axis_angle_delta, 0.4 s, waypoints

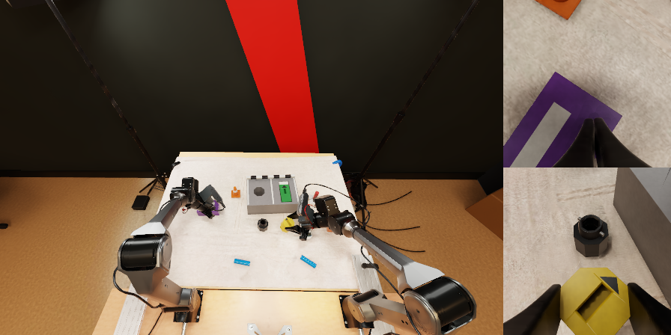R 273 -83 102, 19 74 -65, 97 -25 0, 46. L 363 255 56, 27 -34 -90, -78 -62 0, 0. Camera -68 43 876, 63 4 -77, 2 -100 -3

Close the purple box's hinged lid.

right position: 0.0 0.0 0.0; gripper: 0.0
left position: -0.1 0.0 -0.2; rotation: -0.08 1.00 -0.01 0.1
